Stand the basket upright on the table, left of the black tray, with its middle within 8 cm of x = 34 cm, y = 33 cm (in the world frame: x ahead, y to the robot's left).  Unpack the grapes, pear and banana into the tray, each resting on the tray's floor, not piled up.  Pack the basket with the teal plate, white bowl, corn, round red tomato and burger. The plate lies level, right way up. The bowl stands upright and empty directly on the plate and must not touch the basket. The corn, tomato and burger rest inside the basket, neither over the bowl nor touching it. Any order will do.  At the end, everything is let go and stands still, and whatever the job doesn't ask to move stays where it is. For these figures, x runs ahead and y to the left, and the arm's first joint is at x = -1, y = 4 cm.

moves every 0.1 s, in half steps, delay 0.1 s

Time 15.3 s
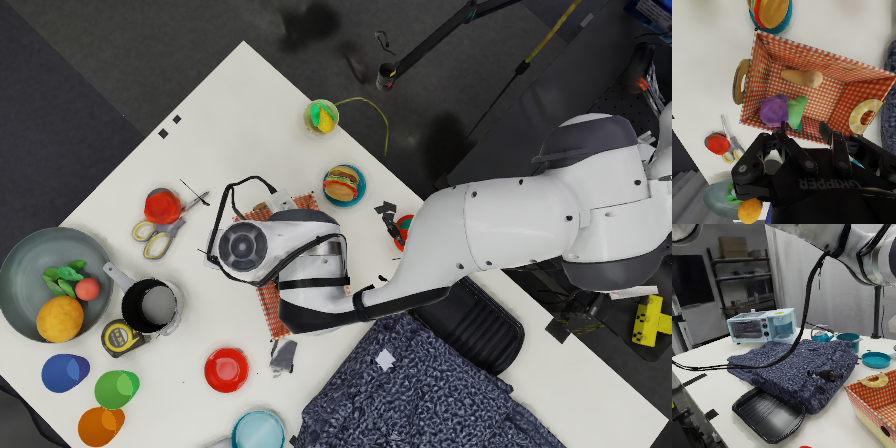C582 R473775265500600500558500419062e586668277

R501506504
R501510504
R503516503499498498500
R503514503
R503514501
R503514501
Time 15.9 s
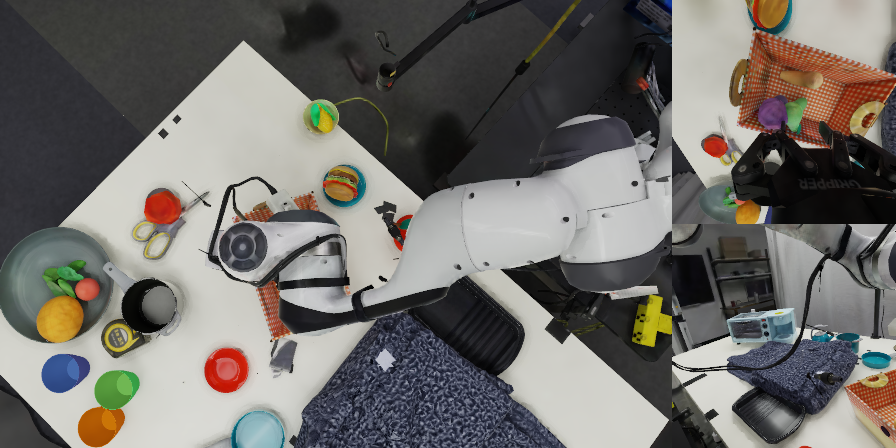C582 R474777265501600500559500419062e585669277

R502516499
R500514500
R501516497498500501500
R501516497
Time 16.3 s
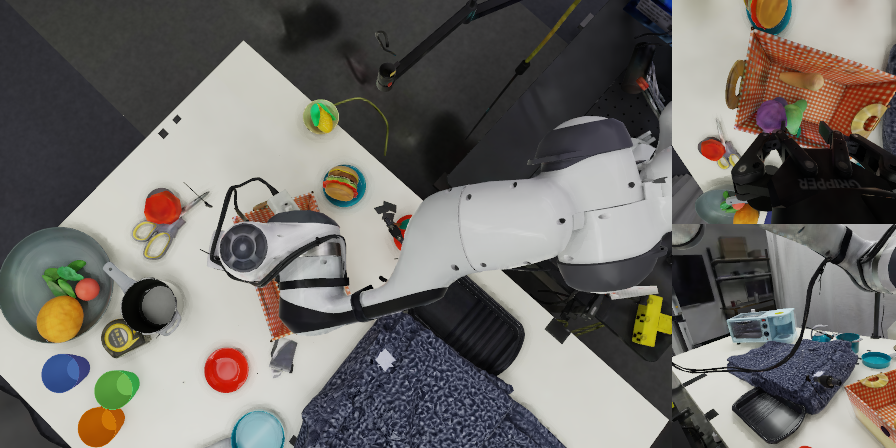C582 R475779265502600500559499419062e585670277

R501518496496498501500
R499516496
R497516497
R497518497
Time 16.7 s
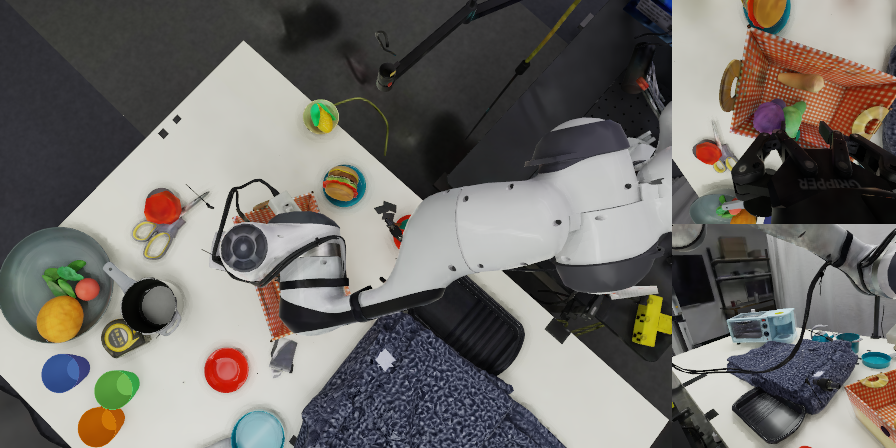C582 R475781265503600500559498420062e584671277

R495518498
R493520498
R493520498
R491518499
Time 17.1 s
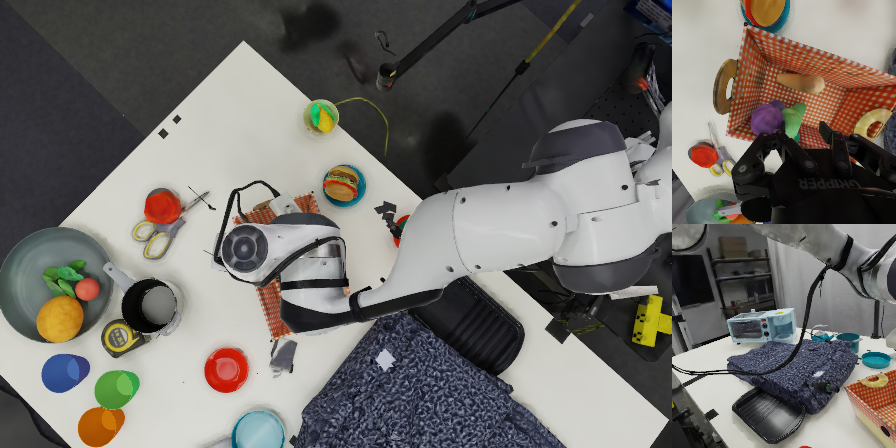C582 R476784265504600500560498420062e584672276

R493520498
R492520496
R492520496
R496520495
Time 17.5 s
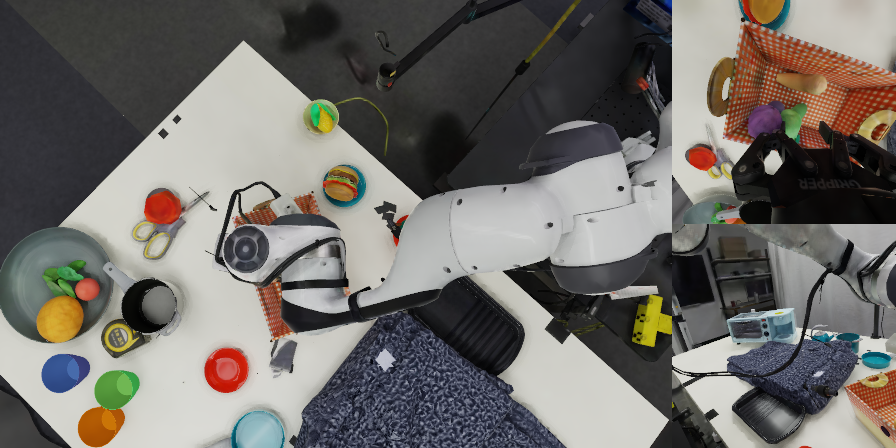C582 R476785265504600500560498420062e584673276

R498522494
R498518494
R502516493
R505514492
